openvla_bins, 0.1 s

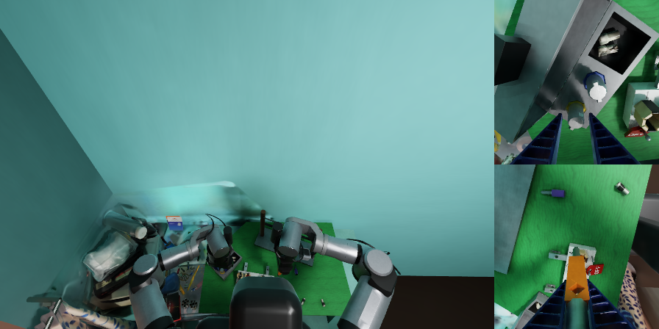R 141 442 1007, 3 69 72, 6 72 -69, 22. L -121 502 1122, 2 70 71, 98 11 -14, 33. Camera 1267, -2 -71 -71

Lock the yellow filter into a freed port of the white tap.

135 126 128 129 119 116 0 128 128 128 128 128 128 78
